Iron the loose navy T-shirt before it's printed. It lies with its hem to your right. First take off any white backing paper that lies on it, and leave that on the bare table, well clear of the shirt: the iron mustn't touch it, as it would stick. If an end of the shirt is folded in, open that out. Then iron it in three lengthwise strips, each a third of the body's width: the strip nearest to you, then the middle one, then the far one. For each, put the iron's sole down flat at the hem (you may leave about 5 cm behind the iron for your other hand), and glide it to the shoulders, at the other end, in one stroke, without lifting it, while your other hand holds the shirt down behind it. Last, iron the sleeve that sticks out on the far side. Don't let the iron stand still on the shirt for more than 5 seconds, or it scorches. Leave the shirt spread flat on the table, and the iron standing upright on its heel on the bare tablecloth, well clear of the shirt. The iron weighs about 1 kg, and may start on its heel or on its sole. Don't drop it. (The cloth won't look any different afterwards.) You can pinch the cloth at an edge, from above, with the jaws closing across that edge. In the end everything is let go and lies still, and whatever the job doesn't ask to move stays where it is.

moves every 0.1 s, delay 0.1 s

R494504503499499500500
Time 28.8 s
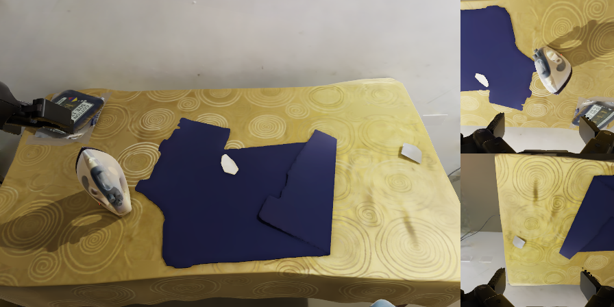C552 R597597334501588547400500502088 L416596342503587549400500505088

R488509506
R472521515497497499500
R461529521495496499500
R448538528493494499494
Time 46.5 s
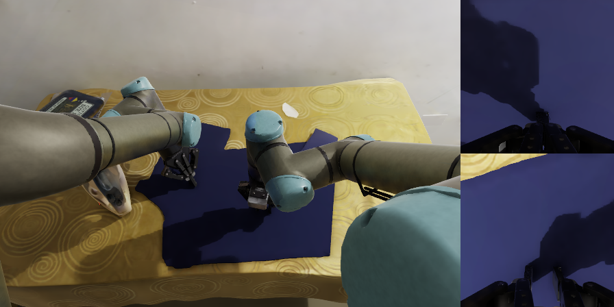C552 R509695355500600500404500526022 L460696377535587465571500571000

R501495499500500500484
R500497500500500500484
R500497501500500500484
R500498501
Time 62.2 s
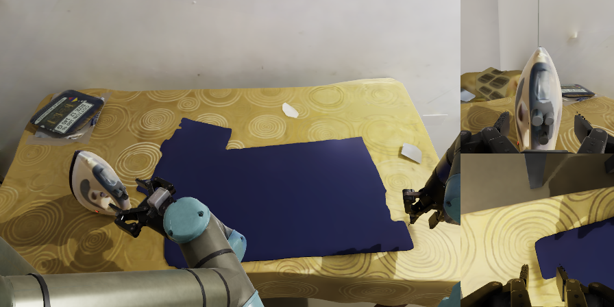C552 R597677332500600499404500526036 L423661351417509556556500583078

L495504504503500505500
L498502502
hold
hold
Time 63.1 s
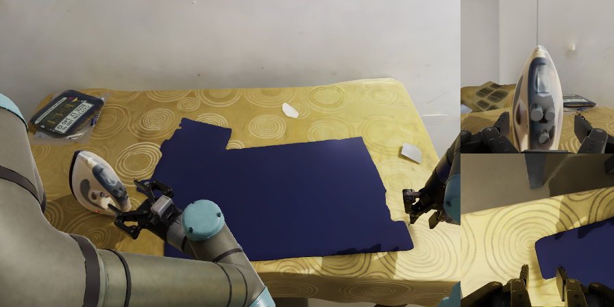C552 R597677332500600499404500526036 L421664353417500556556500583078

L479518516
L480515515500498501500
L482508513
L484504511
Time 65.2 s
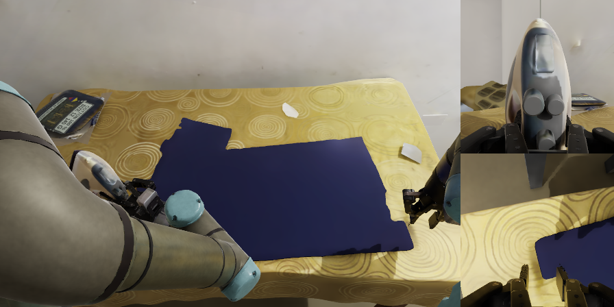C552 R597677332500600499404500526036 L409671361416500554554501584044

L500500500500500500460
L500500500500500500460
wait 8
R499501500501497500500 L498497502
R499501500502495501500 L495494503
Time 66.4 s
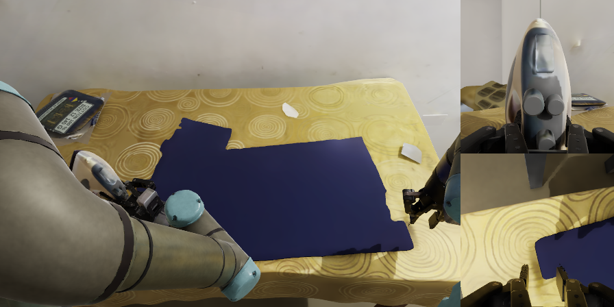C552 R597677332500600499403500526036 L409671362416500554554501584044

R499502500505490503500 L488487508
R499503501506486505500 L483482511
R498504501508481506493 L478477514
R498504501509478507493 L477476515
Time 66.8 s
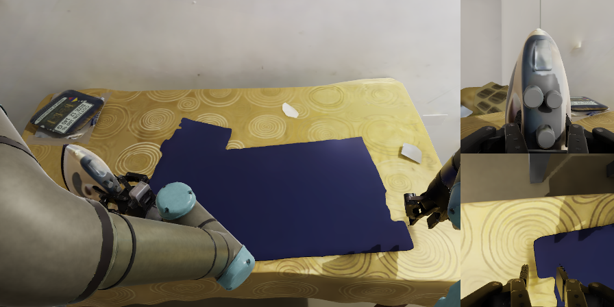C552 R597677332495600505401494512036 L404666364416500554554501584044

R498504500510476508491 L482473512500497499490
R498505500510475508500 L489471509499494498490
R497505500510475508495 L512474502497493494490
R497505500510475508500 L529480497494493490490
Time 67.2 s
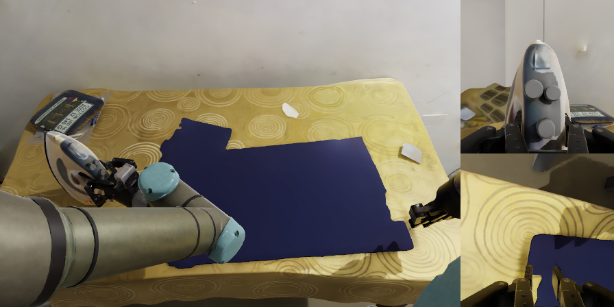C552 R596679332484598513402486485026 L399658368414501551551500586044

R498505500510475508494 L555490492491495483490
R498506500510476508500 L567496490489496479490
R498505500510476508493 L577501489489498476490
R497505501510476508500 L577501489489498476490
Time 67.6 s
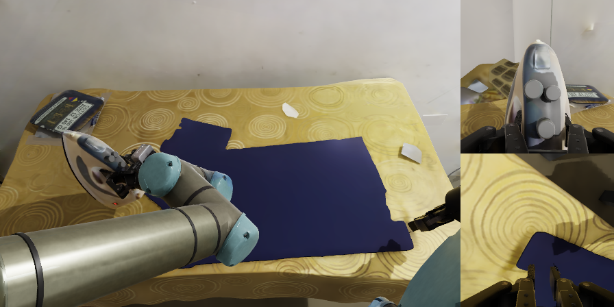C552 R595681332467593518416480450020 L418653366413526543544500590044

R498504501510475508494 L578502488489498476490
R498505500510475508500 L579503488489498476490
R498504500510475508494 L581505487490497476490
R498505500510476508500 L581507487490496475490
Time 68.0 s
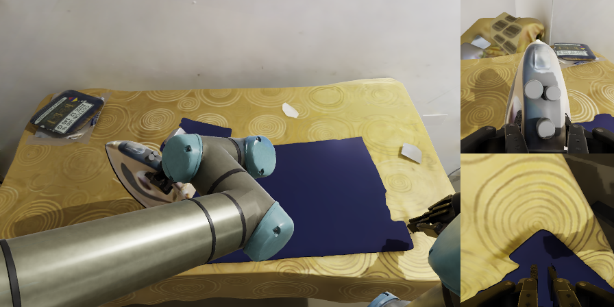C552 R594682332454587517435480427014 L443654362423553536542500591044

R498504500510476508494 L582509486491496475490
R499505500510476508500 L582509486491496475490
R498504500510475507494 L583509485492495476490
R498505500510475508500 L584509485492495476490
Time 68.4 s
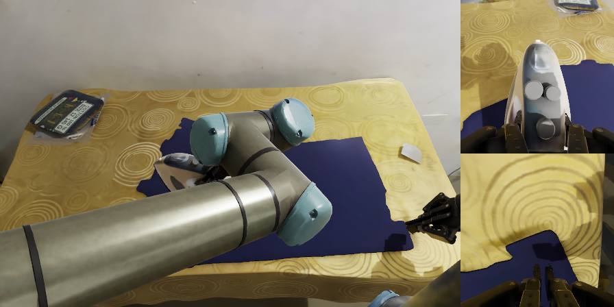C552 R593684332440579510466486407008 L476658356445580523536498593044

R498506500510477507494 L584510485492495476490
R498508500509478507500 L584509485492495475490
R498511500507483505500 L583509485492494475490
R499513500505487504500 L584508485492494475490
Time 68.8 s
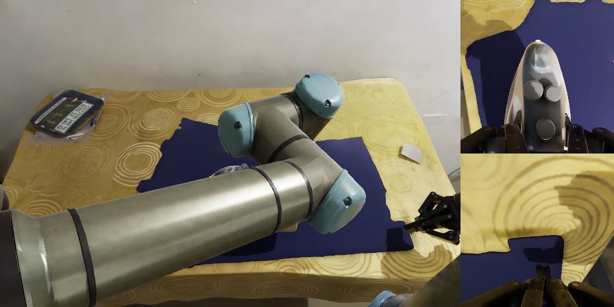C552 R593686332431573501495496400002 L507661351472595511529498596044

R500515499503494502500 L583509486492495477490
R500515500501497501500 L582508486492496478490
R499513500 L574511487494497483490
R499510500 L569512488496497487490
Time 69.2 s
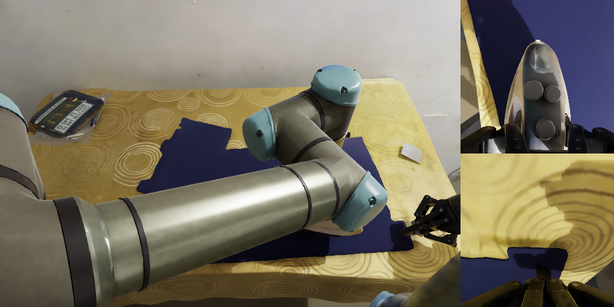C552 R593691331429571498503500400002 L537665345499600500522500597044

R499507500 L556516491499498494490
R499506500 L549516492500499497490
R499505500 L532516495
R499504500 L523514497
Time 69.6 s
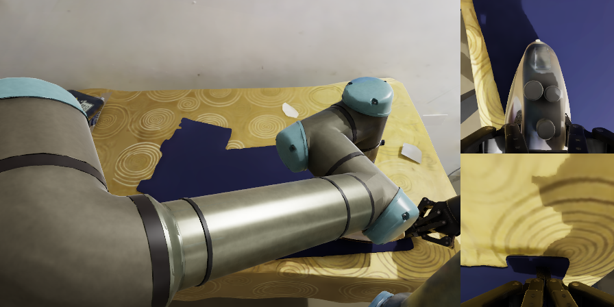C552 R593694332429571497503499400002 L556671342507600498520500598044

R499503500 L510510499
R499502500 L506506500
R499502500 L501502500
R499501499
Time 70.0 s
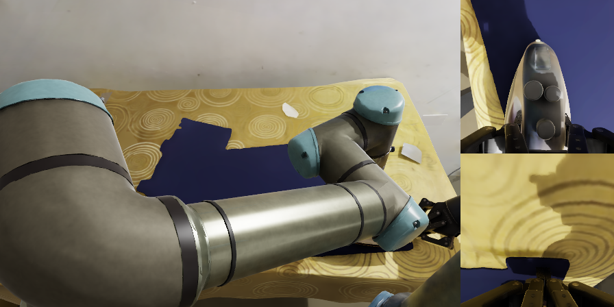C552 R593694332429571497503499400002 L560674341508600498520500598044

R499501499
R499501499
hold
hold
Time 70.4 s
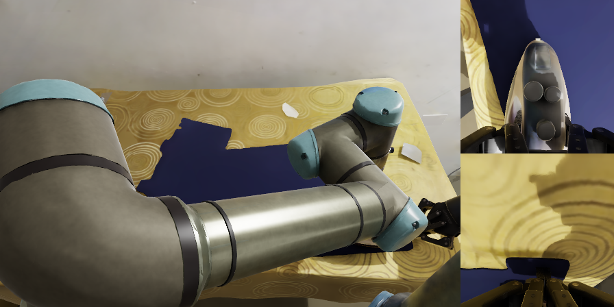C552 R593695332429571497503499400002 L560675341508600498520500598044

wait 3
L501501500
L501504500
L500505500
L499507500
L499506500
L500505500
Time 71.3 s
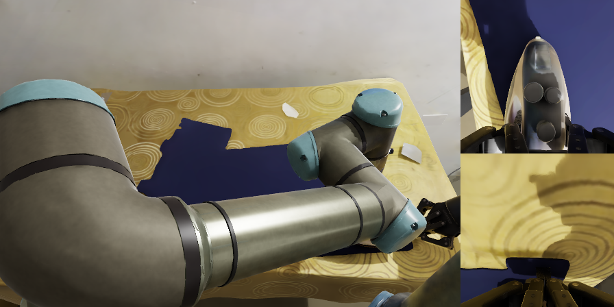C552 R593695332429571497503499400002 L560676341508600498520500598044

L493504500
L487504499
L482504499
L482503499
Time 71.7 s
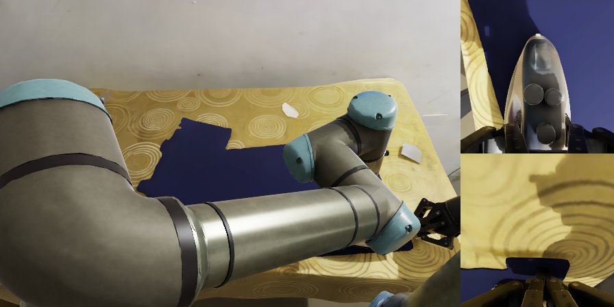C552 R593695332429571497503499400002 L558677341508600498520500598044

L482503500
L481503500
L481503499
L483503499
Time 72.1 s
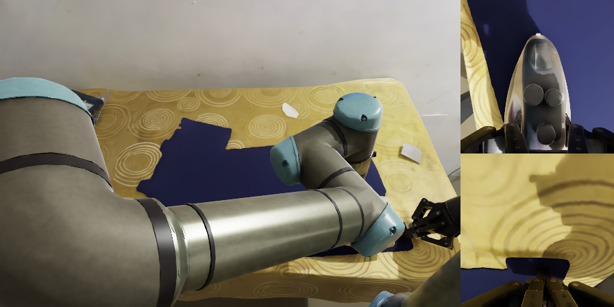C552 R593695332429571497503499400002 L552677341509600498520500598044

L483503499
L483503500
L480503499
L481504499
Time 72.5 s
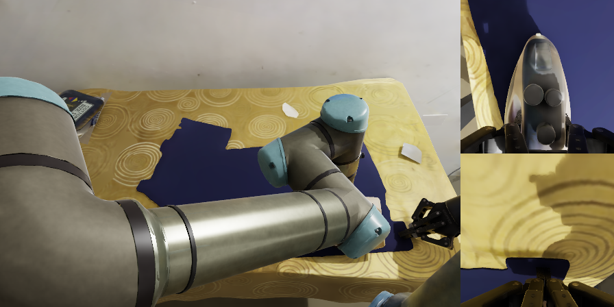C552 R593695331429571497503499400002 L548677341509600498520500598044

L480504499
L481504499
L480503499
L482503499
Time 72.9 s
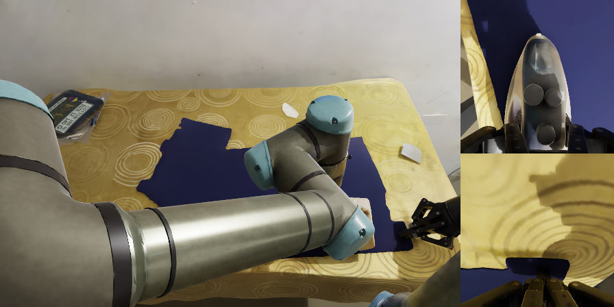C552 R593695331429571497503499400002 L541677341509600499520500598044

L482503499
L482503499
L481503499
L480504498
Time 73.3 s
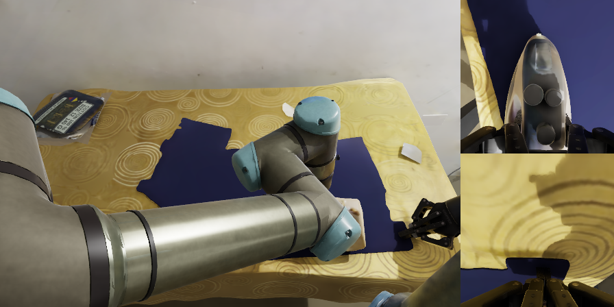C552 R593695331429571497503499400002 L536677341509600499520500598044

L480504498
L480504499
L479503499
L482504499
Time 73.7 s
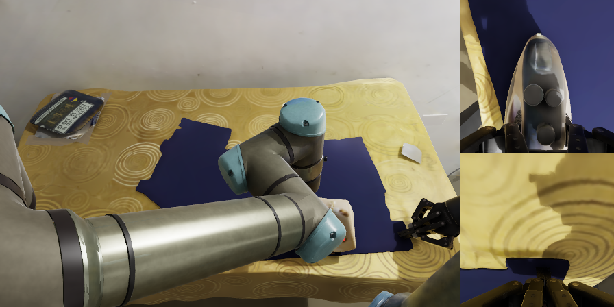C552 R592695331429570497503499400002 L530677340509600499520500598044

L482504498
L482504499
L479503499
L480503499
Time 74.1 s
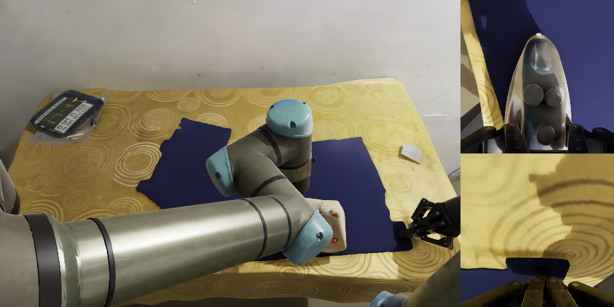C552 R592695331429570497503499400002 L524677340509600499520499598044

L480503499
L480503499
L480503499
L483503498
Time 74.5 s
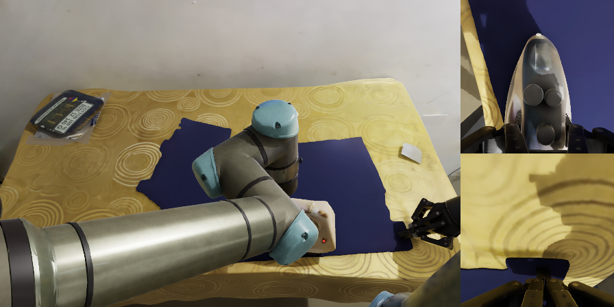C552 R592695331429570497503499400002 L518677340509600499520500598044

L483503498
L482503498
L480503499
L480504499
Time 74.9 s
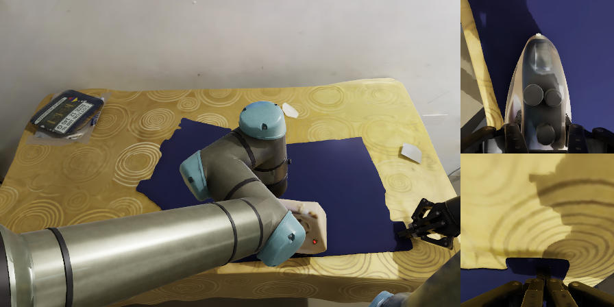C552 R592695331429570497503499400002 L514677340509600499520500598044

L480504499
L480504498
L480504498
L482503498
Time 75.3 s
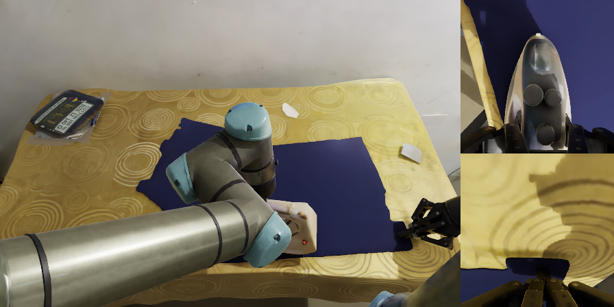C552 R592695331429570497503499400002 L508677340509600499520499598044

L482503499
L481503498
L480503498
L480503498
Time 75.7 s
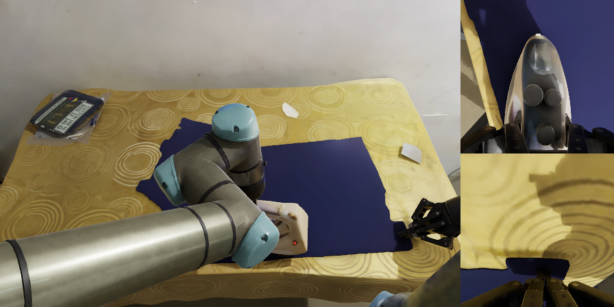C552 R592695331429570497503499400002 L502677340509600499520499598044

L481503499
L481503499
L481503498
L482503498
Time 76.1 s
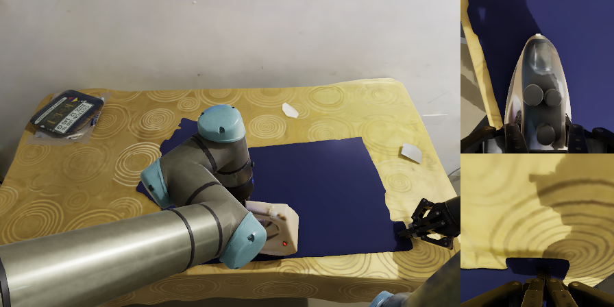C552 R592695331429570497503499400002 L495677339509600499520499598044

L482503498
L482503498
L480503498
L480503498
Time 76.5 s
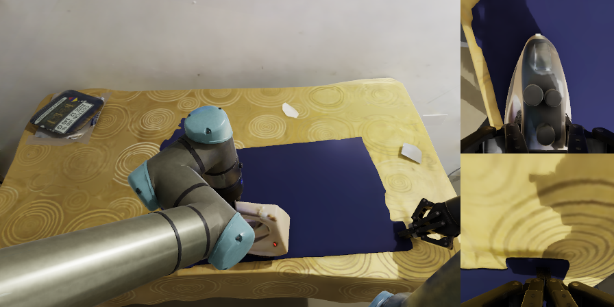C552 R592695331429570497503499400002 L491677339509600499520499598044

L480503498
L481503498
L481503498
L483503498
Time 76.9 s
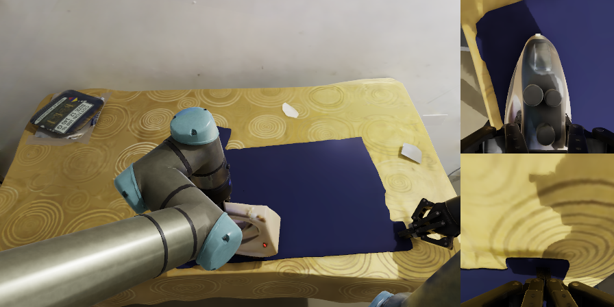C552 R592695331429570497503499400002 L484677339509600499520499598044

L482503498
L482503498
L480503498
L481503497
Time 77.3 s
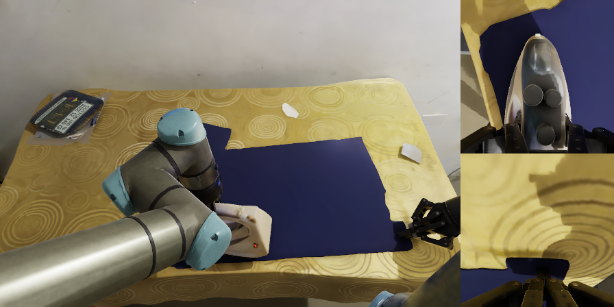C552 R592695331429570497503499400002 L478677339509600499520499598044

L480503497
L480503497
L480503498
L483503498
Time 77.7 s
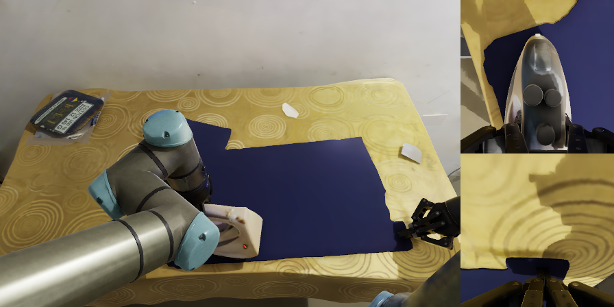C552 R592695331429570497503499400002 L472677338509600499520499598044

L483503498
L482503497
L480503497
L481503497
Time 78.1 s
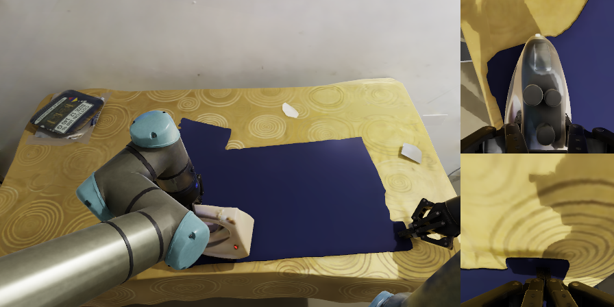C552 R592695331429570497503499400002 L467677338509600499520499598044

L481503498
L481503498
L482503498
L484503497
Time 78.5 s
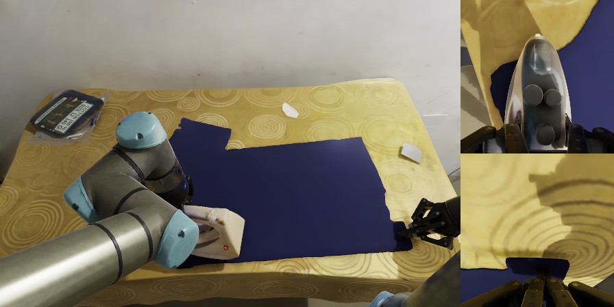C552 R592695331429570497503499400002 L461677338509600499520499598044

L488503497
L493484497
L496465498
L499467500
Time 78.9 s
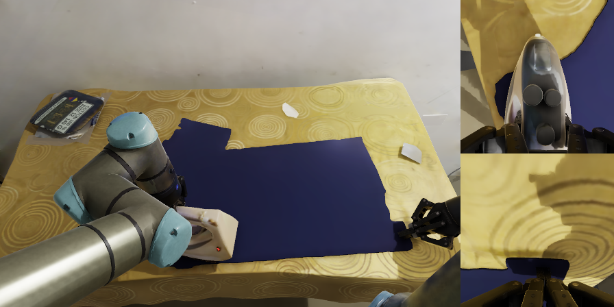C552 R592695331429570497503499400002 L457674337508600498520500598044

L500487501
L500503500
L500503500
L500500500
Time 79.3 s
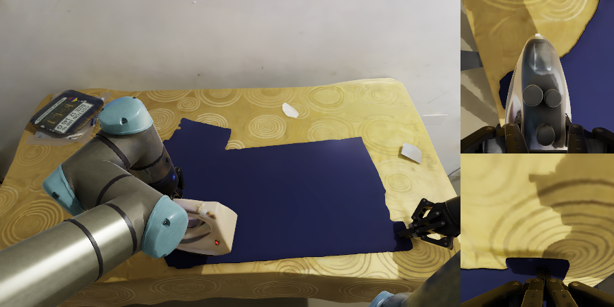C552 R592695331429570497503499400002 L458668338508600498520500598044

L500500500
hold
hold
hold
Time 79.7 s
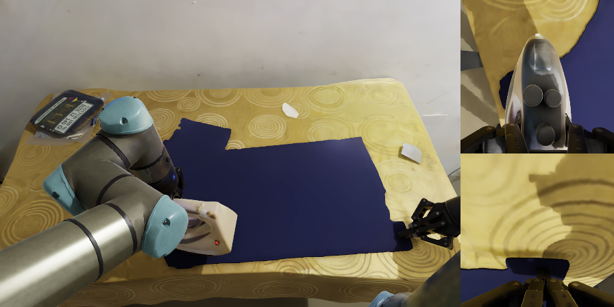C552 R592695331429570497503499400002 L458668338508600498520500598044

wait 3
R500497500 L508500503
R500492500 L517500506
R499486508 L540499514
R499482516 L555499519
R496483534 L571498525
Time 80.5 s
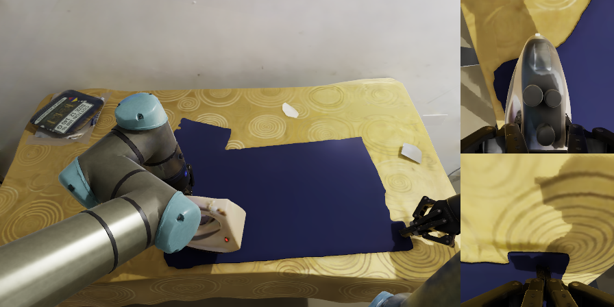C552 R592691333429570497503499400002 L466668341508600498521500598044

R494485545 L575499527
R491492558 L579499528
R491497561 L579499528
R492505553 L578499527
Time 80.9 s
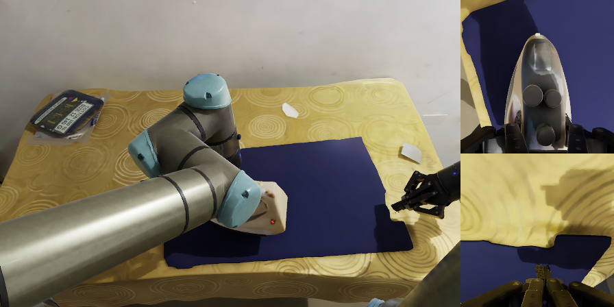C552 R590687349429571497503499400002 L494668350508600498521500598044

R494508543 L578499528
R496513524 L578500527
R498515515 L578499528
R499514504 L578500527
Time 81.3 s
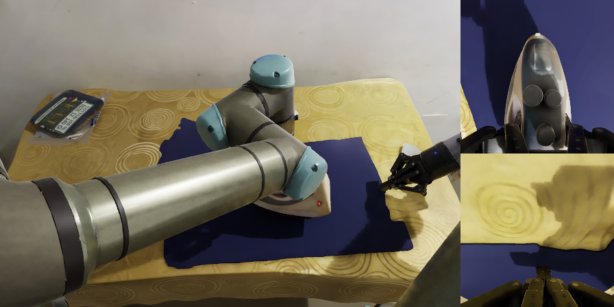C552 R588690363429571497503499400002 L522668361508600498521500598044

R499512502 L577500527
R499508500 L566505523
R499507500 L555510519
R499505500 L532516511
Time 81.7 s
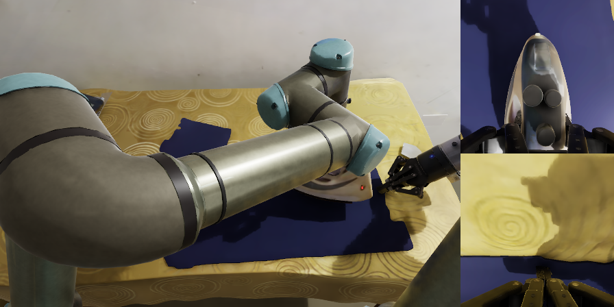C552 R588694364429571497503499400002 L548669370508600498521500598044

R499505500 L519517506
R499504500 L505513502
R499503500 L503508501
R499502500 L501502501
